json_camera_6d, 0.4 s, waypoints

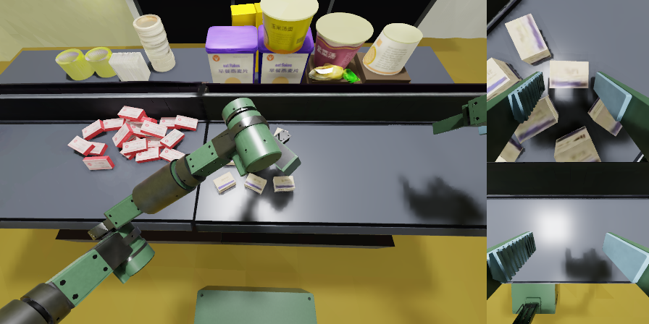R 454 -71 399, 2 11 99, 100 2 -3, 86. L 99 -16 547, 37 20 91, 64 66 -40, 64. Base. Head 14 41. Camera 520, -2 -46 -89
{"right": {"position": [0.454, -0.071, 0.399], "rotation": [0.021, -0.994, 0.106, 0.999, 0.018, -0.027], "gripper": 0.086}, "left": {"position": [0.099, -0.016, 0.547], "rotation": [0.676, -0.727, -0.119, 0.636, 0.658, -0.403], "gripper": 0.064}, "base": [0.000, 0.000, 0.000], "head": [0.246, 0.714]}

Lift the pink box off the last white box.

{"right": {"position": [0.454, -0.071, 0.399], "rotation": [0.023, -0.994, 0.106, 0.999, 0.020, -0.027], "gripper": 0.086}, "left": {"position": [0.092, -0.043, 0.493], "rotation": [0.671, -0.730, -0.131, 0.637, 0.657, -0.403], "gripper": 0.063}, "base": [0.000, 0.000, 0.000], "head": [0.243, 0.712]}
